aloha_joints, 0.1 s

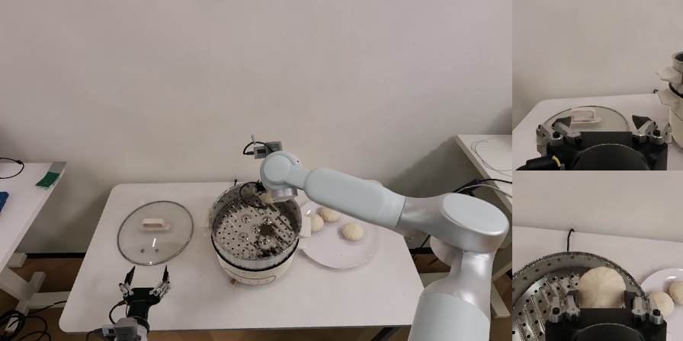R joints 24 55 -61 94 139 -29 67, 613 -82 263, 50 5 -87, 10 -99 0, 62. L joints 102 -84 -33 -120 -5 4 -4, 413 272 165, 97 7 -24, 5 -100 -6, 90. Camera 13 -37 1001, 68 0 -73, -1 -100 0
[1.780, -1.458, -0.568, -2.094, -0.079, 0.064, -0.075, 1.00, 0.422, 0.968, -1.058, 1.649, 2.424, -0.503, 1.171, 0.70]

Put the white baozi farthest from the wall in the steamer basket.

[1.780, -1.458, -0.568, -2.094, -0.079, 0.064, -0.075, 1.00, 0.419, 1.045, -1.062, 1.599, 2.428, -0.490, 1.180, 0.56]
